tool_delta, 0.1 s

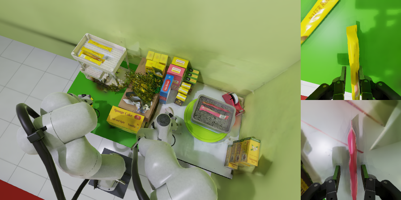R 68 1119 189, 1 100 0, 80 0 -60, 45. L -439 1116 301, -1 100 0, 100 1 3, 27. Camera 1134, 0 93 36, 100 0 0

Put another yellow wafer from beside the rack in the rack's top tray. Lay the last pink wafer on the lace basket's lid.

R500500500500500500501 L499504486498501500499
